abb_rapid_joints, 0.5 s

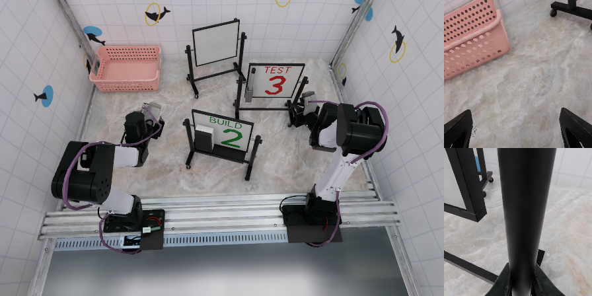R joints -11 108 31 58 -33 -11, 430 -304 78, 89 37 -27, 38 -92 1, 16. L joints -9 84 21 40 -5 20, 377 269 99, 92 -3 -39, -18 -92 -35, 69. Camera -200 29 881, 48 -3 -88, -4 -100 2
T_ROB_R: MoveAbsJ [-10.9,108.4,31.3,58.4,-33.2,-10.9], vmax, fine, tool0;
T_ROB_R: g_MoveTo 16.0;
T_ROB_L: MoveAbsJ [-8.6,84.0,20.9,39.8,-5.2,19.9], vmax, fine, tool0;
T_ROB_L: g_MoveTo 69.2;

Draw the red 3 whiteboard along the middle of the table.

T_ROB_R: MoveAbsJ [-25.5,111.3,37.9,48.0,-49.7,-18.9], vmax, fine, tool0;
T_ROB_R: g_MoveTo 0.0;
T_ROB_L: MoveAbsJ [6.2,78.9,18.9,18.9,52.1,42.3], vmax, fine, tool0;
T_ROB_L: g_MoveTo 56.4;
